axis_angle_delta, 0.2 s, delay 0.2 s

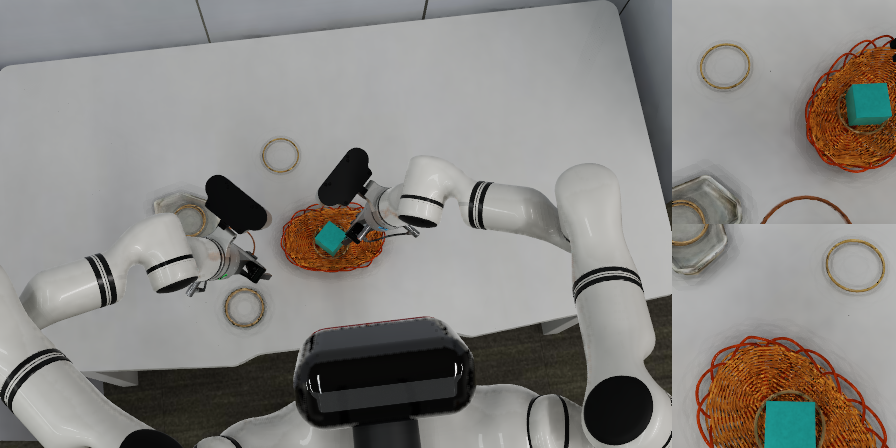R 370 -32 84, 20 20 -96, 72 -69 0, 8. L 311 152 153, 20 -20 -96, -70 -71 1, 3. Camera 17 49 1366, 27 -3 -96, -12 -99 0

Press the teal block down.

right position: -0.9 -2.3 1.3; rotation: -0.92 -0.16 -0.35 0.3; gripper: 0.7
left position: 0.0 -0.9 -0.5; rotation: 0.82 0.37 -0.42 0.1; gripper: 0.0
